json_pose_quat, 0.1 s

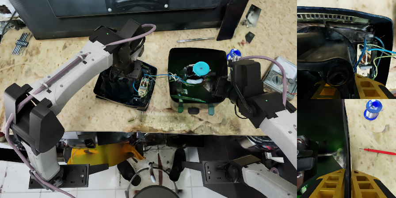R 307 -284 134, 61 -10 -79, -19 -98 -2, 5. L 355 46 109, 10 -17 -98, -33 -94 12, 10. Camera 56 1 735, 31 -2 -95, -2 -100 1
{"right": {"position": [0.307, -0.284, 0.134], "rotation": [0.020, 0.941, -0.094, 0.324], "gripper": 0.005}, "left": {"position": [0.355, 0.046, 0.109], "rotation": [0.074, 0.982, -0.161, 0.065], "gripper": 0.010}}

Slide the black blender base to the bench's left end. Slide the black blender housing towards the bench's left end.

{"right": {"position": [0.305, -0.254, 0.136], "rotation": [-0.005, 0.945, -0.069, 0.320], "gripper": 0.000}, "left": {"position": [0.369, 0.060, 0.136], "rotation": [0.088, 0.979, -0.161, 0.094], "gripper": 0.004}}
